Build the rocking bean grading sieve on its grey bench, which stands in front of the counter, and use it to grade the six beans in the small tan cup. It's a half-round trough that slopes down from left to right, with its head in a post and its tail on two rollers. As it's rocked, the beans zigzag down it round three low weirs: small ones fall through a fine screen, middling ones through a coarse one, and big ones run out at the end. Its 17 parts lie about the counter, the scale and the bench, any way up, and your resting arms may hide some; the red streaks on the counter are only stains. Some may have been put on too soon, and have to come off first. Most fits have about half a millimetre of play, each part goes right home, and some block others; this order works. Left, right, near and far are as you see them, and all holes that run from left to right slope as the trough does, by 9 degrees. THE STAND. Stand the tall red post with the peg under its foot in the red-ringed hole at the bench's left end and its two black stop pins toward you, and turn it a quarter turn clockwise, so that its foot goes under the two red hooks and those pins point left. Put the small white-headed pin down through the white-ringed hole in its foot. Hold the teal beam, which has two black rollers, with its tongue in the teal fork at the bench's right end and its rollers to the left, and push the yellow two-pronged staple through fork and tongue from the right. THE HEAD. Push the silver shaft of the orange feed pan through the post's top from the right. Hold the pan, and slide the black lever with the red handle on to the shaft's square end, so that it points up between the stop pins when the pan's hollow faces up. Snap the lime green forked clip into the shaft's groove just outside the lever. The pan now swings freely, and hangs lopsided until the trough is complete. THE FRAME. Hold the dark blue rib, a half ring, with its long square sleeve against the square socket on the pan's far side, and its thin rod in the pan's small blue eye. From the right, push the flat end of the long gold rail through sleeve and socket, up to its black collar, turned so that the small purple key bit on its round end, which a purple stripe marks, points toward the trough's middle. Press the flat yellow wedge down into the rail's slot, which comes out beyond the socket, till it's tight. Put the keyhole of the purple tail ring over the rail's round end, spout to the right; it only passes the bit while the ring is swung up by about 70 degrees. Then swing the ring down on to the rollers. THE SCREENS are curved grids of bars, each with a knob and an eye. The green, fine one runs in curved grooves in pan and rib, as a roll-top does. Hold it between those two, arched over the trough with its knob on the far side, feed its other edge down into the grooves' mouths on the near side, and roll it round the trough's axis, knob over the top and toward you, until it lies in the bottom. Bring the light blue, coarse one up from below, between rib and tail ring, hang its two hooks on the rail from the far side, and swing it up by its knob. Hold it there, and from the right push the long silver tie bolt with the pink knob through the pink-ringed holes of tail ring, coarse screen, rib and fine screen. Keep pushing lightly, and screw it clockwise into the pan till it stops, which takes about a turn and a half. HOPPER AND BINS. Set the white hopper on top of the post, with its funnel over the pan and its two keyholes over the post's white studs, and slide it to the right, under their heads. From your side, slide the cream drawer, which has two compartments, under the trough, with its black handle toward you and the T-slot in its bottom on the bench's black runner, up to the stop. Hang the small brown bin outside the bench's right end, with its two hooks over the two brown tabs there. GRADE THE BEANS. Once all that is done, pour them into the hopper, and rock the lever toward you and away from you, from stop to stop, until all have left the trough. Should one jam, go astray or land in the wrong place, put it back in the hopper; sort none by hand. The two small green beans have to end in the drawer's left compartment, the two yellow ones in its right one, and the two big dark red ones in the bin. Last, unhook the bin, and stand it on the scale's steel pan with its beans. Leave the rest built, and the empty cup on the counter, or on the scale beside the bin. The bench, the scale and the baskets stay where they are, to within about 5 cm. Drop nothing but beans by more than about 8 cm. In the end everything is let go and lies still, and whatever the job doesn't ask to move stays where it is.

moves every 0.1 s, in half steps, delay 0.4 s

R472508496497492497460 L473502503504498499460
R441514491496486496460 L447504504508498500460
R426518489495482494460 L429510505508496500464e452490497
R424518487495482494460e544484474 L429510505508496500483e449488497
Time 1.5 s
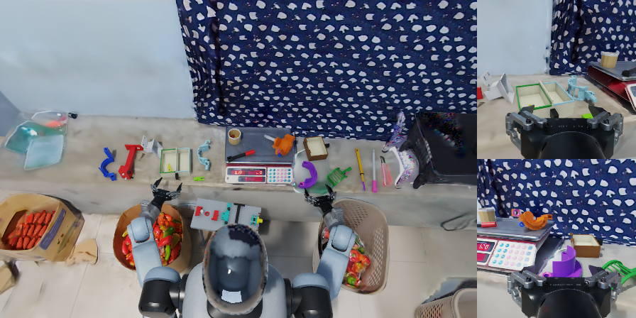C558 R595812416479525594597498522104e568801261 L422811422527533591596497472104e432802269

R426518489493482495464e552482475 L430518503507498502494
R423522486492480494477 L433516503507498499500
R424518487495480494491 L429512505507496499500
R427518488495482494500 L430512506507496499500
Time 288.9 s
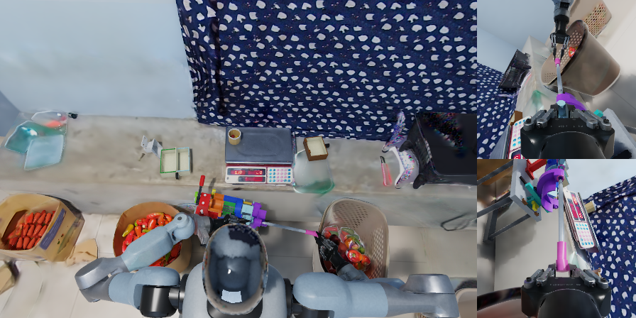C558 R591829362453531583518412543024e639719278 L516811368590537523478584450016e377768298

R487496504
R487496504
R486496505
R487496504
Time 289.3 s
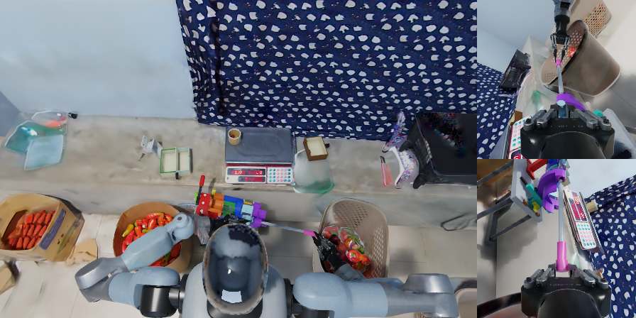C558 R588829362453531583519412544024e639719278 L516811368590537523478584450016e377768298

R486496505
R480494505
R478494506
R476494506
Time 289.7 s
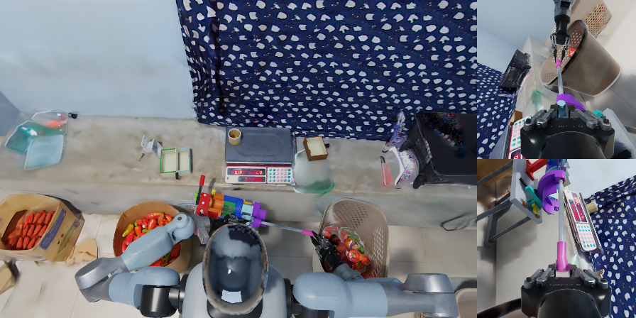C558 R587829363454532583519412544024e639720278 L516811368590537523478584450016e377768298

R483494505
R486494505
R486494505 L501500499
R484494506 L501502499
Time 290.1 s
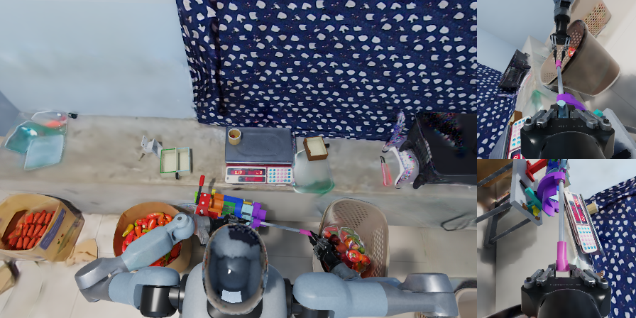C558 R584829363454532583519412544024e639720278 L516811368590538523478584450016e377768298

R486496505
R486496505
R486496505
R486496505
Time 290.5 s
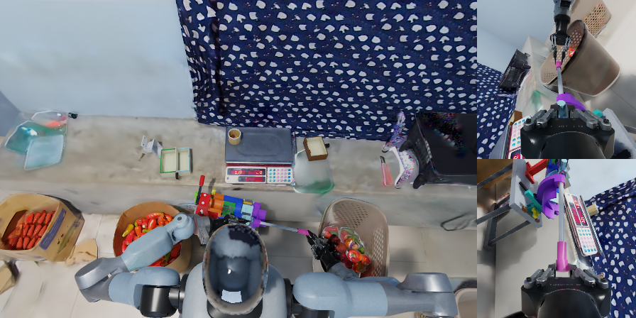C558 R581828364454532583519412544024e639720279 L516811368590538523478584450016e377768297

R493496504
R497496503
R500498503
R500498503
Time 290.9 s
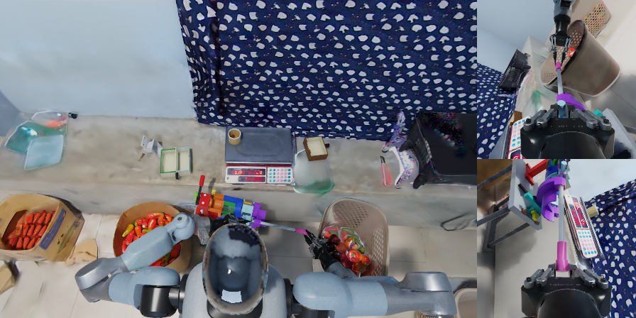C558 R579828364454531583519412544024e639720279 L516811368590538522478584450016e377768297

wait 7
R494498500500502500490 L499502499
R489494499
R487494498500504500490 L499502499
R487498498
R486498499
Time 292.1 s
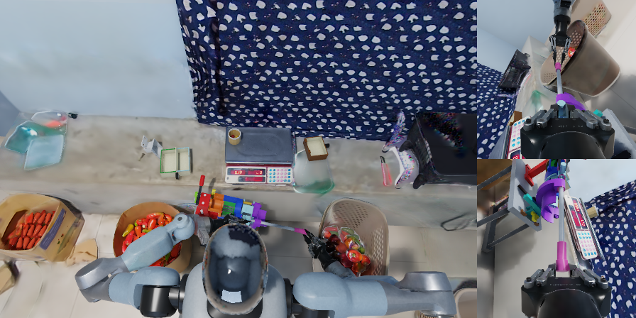C558 R578827365454531583518412543024e639721280 L516811368590537523478584450016e377768297

R486500499
R486500499
R484498501
R486498499
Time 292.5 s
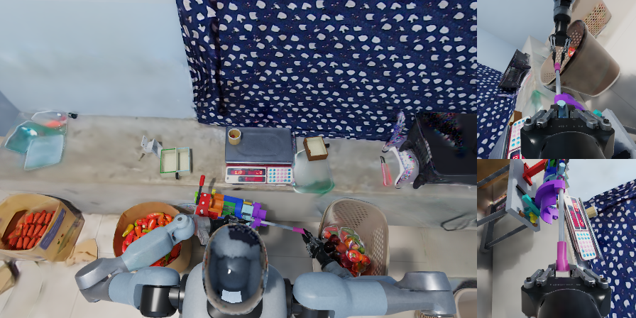C558 R576826365455531584519412543024e639721280 L516811368590537523478584450016e377768297

R487498501
R484498501
R487498501
R486498502
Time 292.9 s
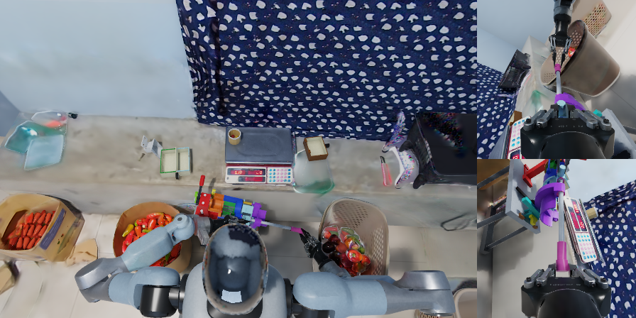C558 R574826365455531584519412543024e639721280 L516811368590537523478584450016e377768297

R484498501
R484498501
R487498501
R484498501
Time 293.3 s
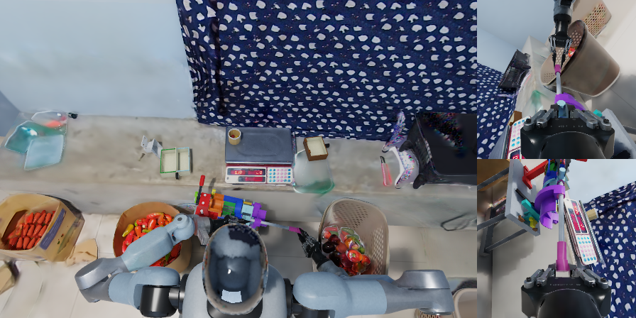C558 R571825365455531584519412543024e639722281 L516811368590537523478584450016e377768297

R486498502
R492500500
hold
hold
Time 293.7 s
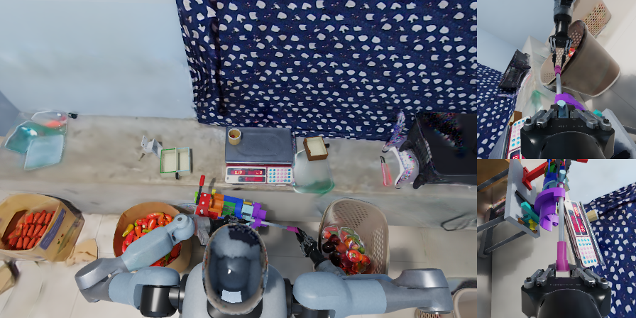C558 R569825366455531584519412543024e639722282 L516811368590537523478584450016e377768297

hold
L500500500501500499514
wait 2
L499500501500500500493
L499500501500500500490
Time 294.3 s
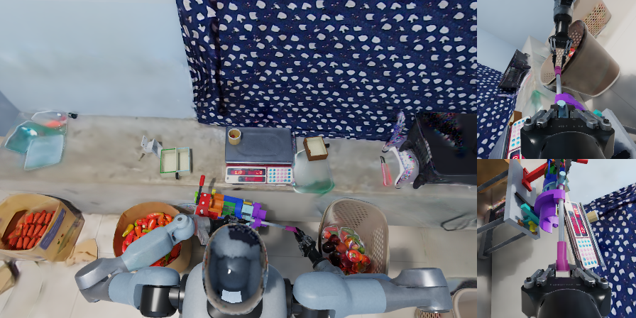C558 R568825366455531584519412543024e639723282 L516811368590537523478584450016e377768297

L500500500500500500492
hold
hold
hold
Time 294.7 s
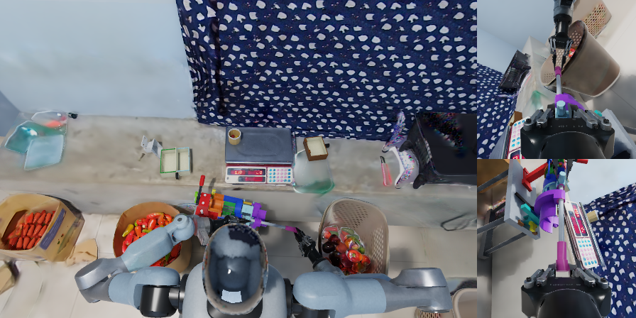C558 R568825366455531584519412543024e639723282 L516811368590537523478584450023e377768297

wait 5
R494498503
R489496502
R484496503
R484496503
R484496503
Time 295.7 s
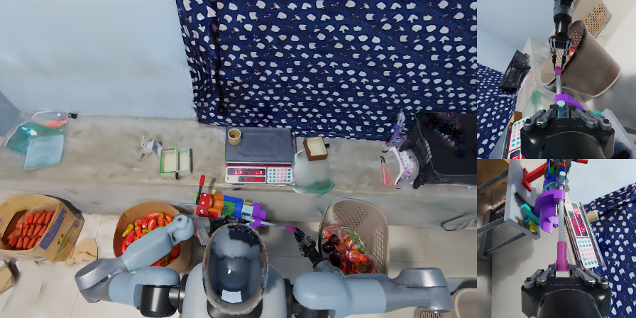C558 R567825366455531584519412543024e639723283 L516812368590537523478584450019e377768297

R484498503
R484498503
R484496503
R486496505
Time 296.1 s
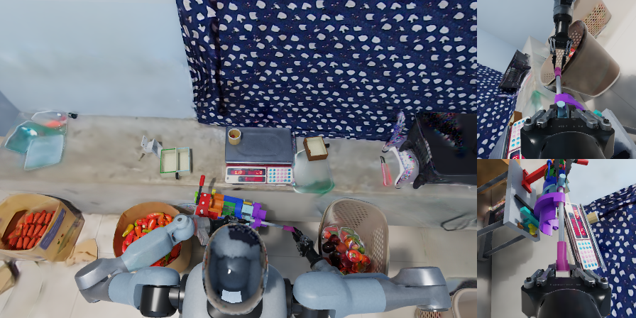C558 R565824366455531584519412543024e639724283 L516812368590537522478584450019e377768297

R484496503
R484496503
R484496503
R484498503
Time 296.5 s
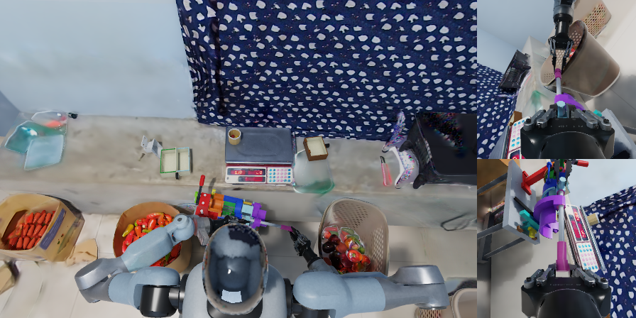C558 R562824367455531584519412543024e639725285 L516812368590537522478584450019e377768297

R486498502
R487496504
R486496505
R484496503
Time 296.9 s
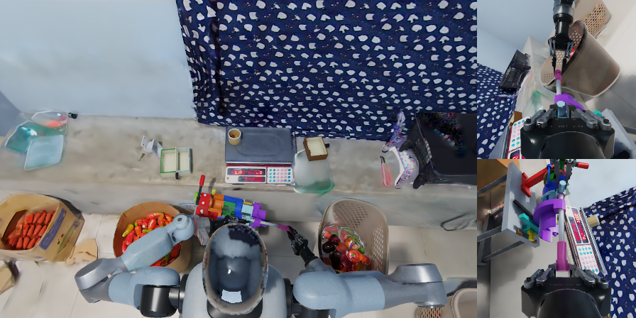C558 R559823367455531584519412543024e639726286 L516812368590537522478584450019e377768297

R484496503
R484496503
R484496503
R484496503
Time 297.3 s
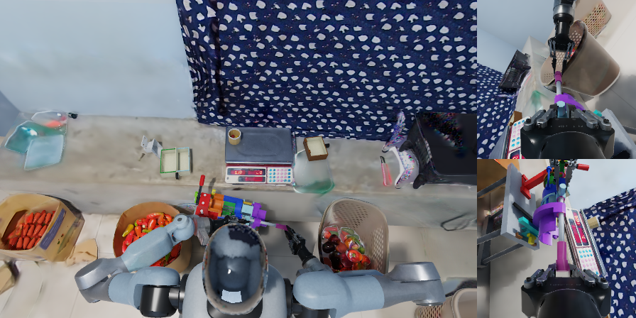C558 R556823368455531584519412543024e638727287 L516812368590537523478584450019e377768297

R484496503
R484496503
R484496503
R484496503
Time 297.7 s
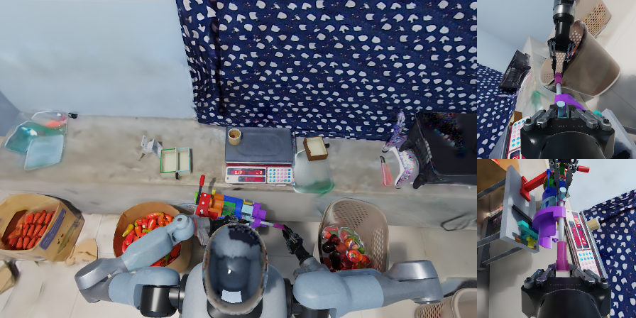C558 R553822368455531584519412543024e638728289 L516812368590537523478584450019e377768297

R486498505
R486498505
R487496504
R486496502
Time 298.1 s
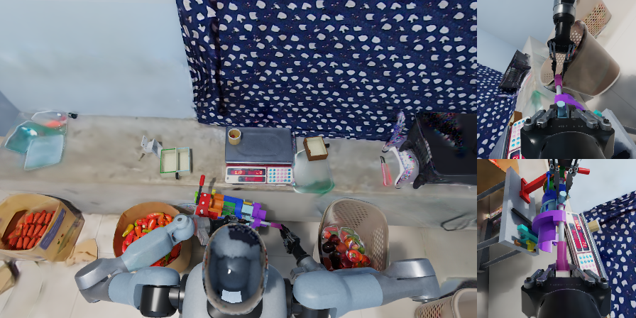C558 R550822369455531584519412543024e638729291 L516811368590537523478584450019e377768297

R484496503
R484496503
R484496503e497514500
R484496503501500501490e499514499
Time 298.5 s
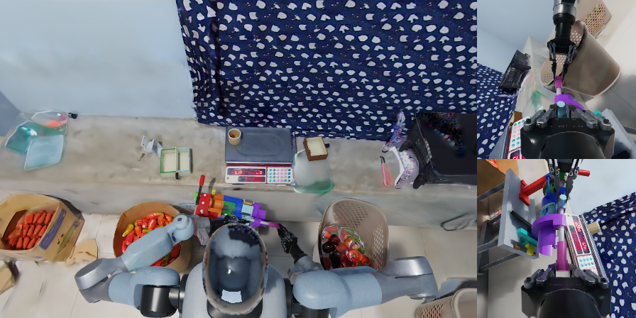C558 R547821370455531584519412543024e637731292 L516811368590537523478584450019e377768297

R486496505
R486496505
R486496505
R484496503
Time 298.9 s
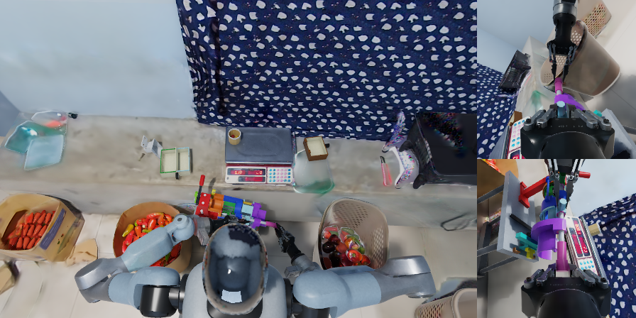C558 R544821370455531584519412543024e637733293 L516811368590537523478584450019e377768297

R484496503
R484496503
R491496502
R493496501
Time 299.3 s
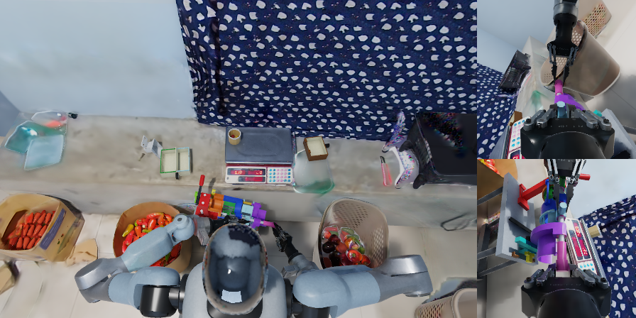C558 R542820371455531584520412543024e636735294 L516811368590537523478584450019e377768297

R493496501
R493496501
R493496501
R493496501
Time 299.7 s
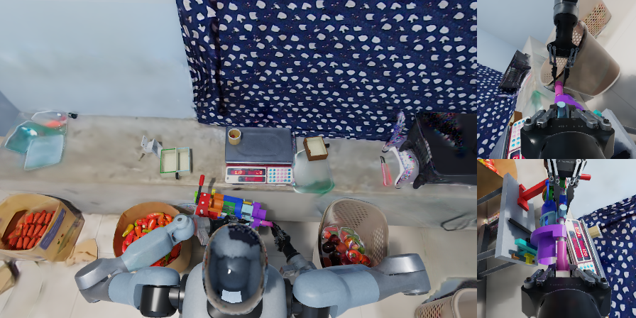C558 R540820371456531584519412543024e636735295 L516811368590537523478584450019e377768297

R493496501
R493496501
R496494501484498503490
R499494501469494504490
R498488504466494507490
R497488505467494508490
R497488505468494507490
R498488507468494507490
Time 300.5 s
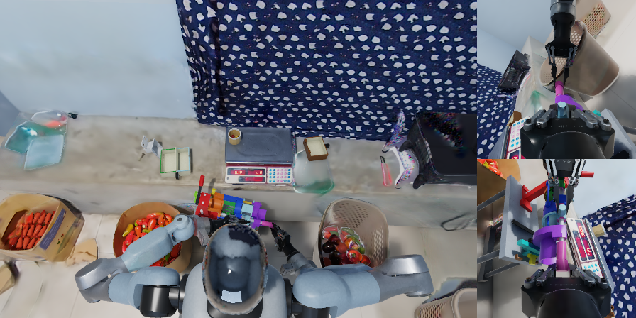C558 R540821370454538581520416551024e637732293 L516812368590537522478584450019e377768297

R498488507468494507490
R498488507468492507490
R498490507468492507490
R500490508468494507490
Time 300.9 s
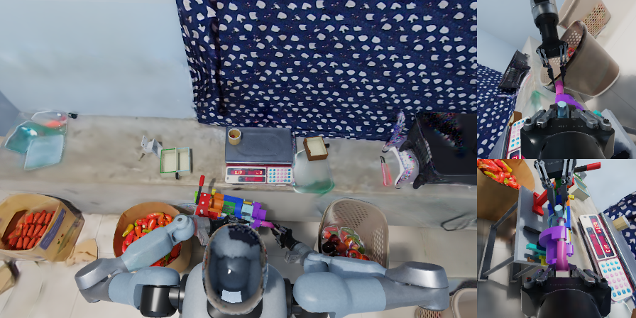C558 R540823369448557564521437574024e639722284 L516812368590537522478584450019e377768297

R500490508467494505490
R501492510469492504490
R499494511470492505490
R501494510468494507490
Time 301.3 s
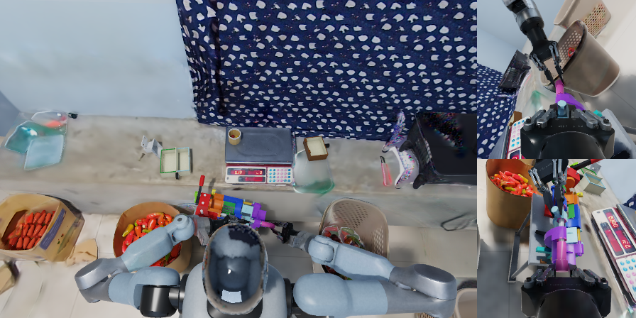C558 R539823368443568547520456588024e639719281 L516812368590537522478584450019e377768297

R501494510466494507490
R501494510466494507490
R501496510467494505490e490522549
R501496510468494507490e489524550
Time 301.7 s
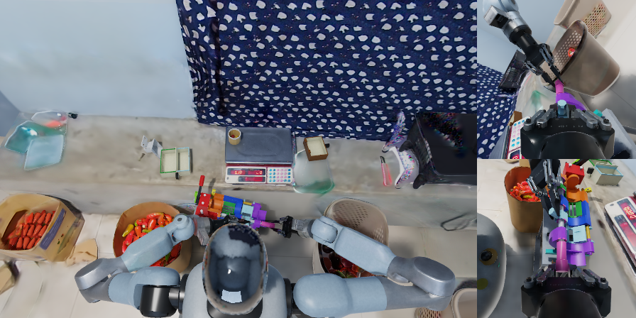C558 R539823367438575525517481597024e639719286 L516812368590537523478584450019e377768297

R501498507467494508490
R501498507466494507490
R500496508466494507490
R501496507466494507490
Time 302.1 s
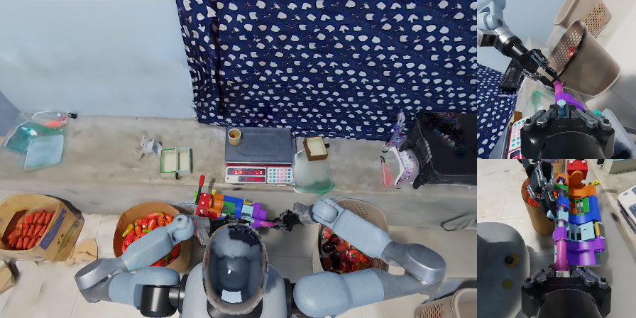C558 R538823366435576503512507599024e637722297 L516812368590537523478584450019e377768297

R501498507466496507490
R500498506464496508490
R501498507463494506490
R501498504463494506490
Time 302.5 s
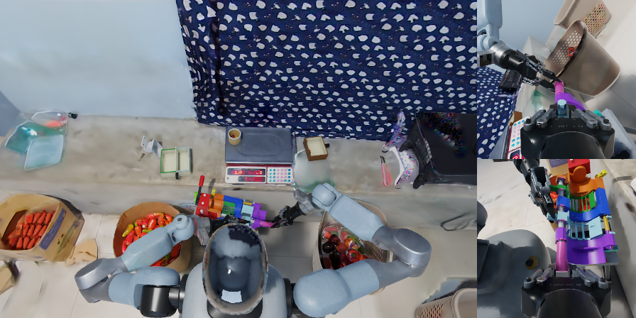C558 R538823365431570480507533594024e633725309 L516812368590537523478584450019e377768297

R501500504480498505490
R501500504
hold
hold
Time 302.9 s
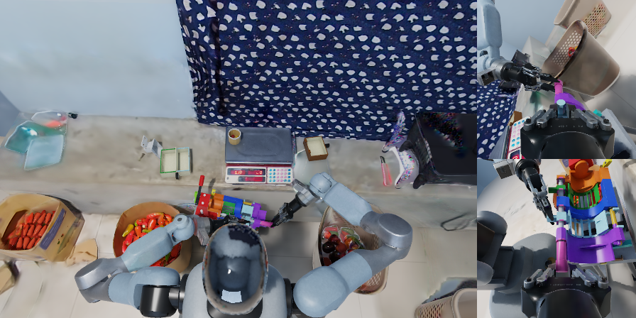C558 R538823364430559460501557582024e627729322 L516812368590537523478584450019e377768297

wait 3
R499498501500500500516
R499498501500500500516
R500500500500500500514
hold
hold
